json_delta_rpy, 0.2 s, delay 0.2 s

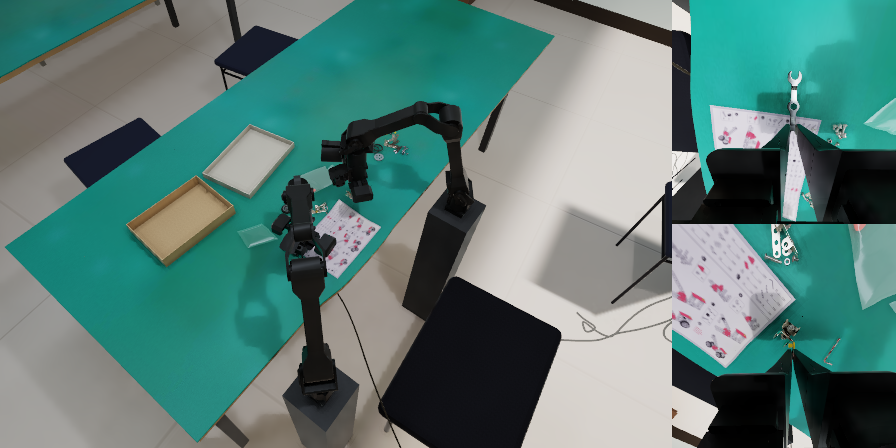R 278 -184 56, -3 -2 -100, 74 -67 -1, 0. L 278 79 47, -2 2 -100, 99 12 -2, 6. Camera -214 568 1156, 35 -45 -82, -80 -60 -1

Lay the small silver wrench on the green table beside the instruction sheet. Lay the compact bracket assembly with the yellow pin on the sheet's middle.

{"right": {"position": {"x": -14.3, "y": 39.0, "z": -1.3}, "grip": 0.00}, "left": {"position": {"x": -2.4, "y": 15.3, "z": -11.7}, "rotation": {"roll": -0.1, "pitch": 0.0, "yaw": -0.1}, "grip": 0.01}}
